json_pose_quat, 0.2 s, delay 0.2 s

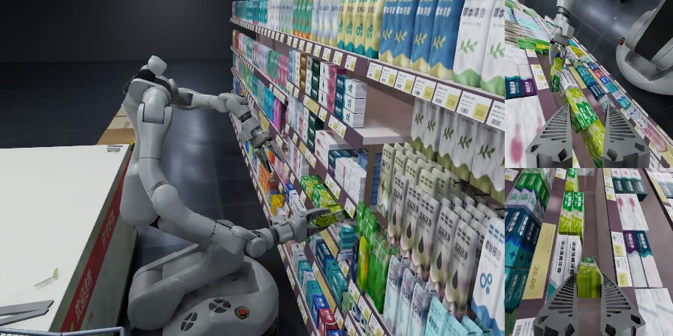R 466 -279 656, 92 40 2, -2 -1 100, 55. L 345 80 747, 45 -49 -75, -52 54 -66, 84. Camera -47 -1754 1419, 14 93 -34, 99 -15 0
{"right": {"position": [0.466, -0.279, 0.656], "rotation": [0.391, 0.382, 0.585, 0.600], "gripper": 0.055}, "left": {"position": [0.345, 0.080, 0.747], "rotation": [0.129, -0.346, 0.868, -0.331], "gripper": 0.084}}

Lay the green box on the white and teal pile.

{"right": {"position": [0.467, -0.280, 0.649], "rotation": [0.393, 0.384, 0.583, 0.598], "gripper": 0.045}, "left": {"gripper": 0.085}}
